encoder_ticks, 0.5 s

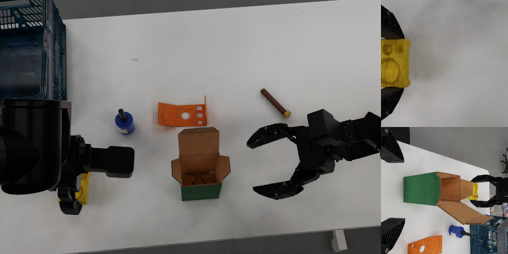R joints -38 -55 72 -82 -31 -11 47, 387 -133 97, 2 82 -57, 100 -3 0, 84. L joints -93 34 -135 -99 42 44 -26, 402 231 38, 1 7 -100, -99 12 0, 73. Camera 146 19 905, 39 -4 -92, -11 -99 0
1611,1426,2864,1114,1690,1926,2586,84,990,2431,517,923,2523,2546,1757,73

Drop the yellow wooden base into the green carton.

1611,1426,2864,1114,1690,1926,2586,84,731,2475,444,660,2376,2481,1608,60
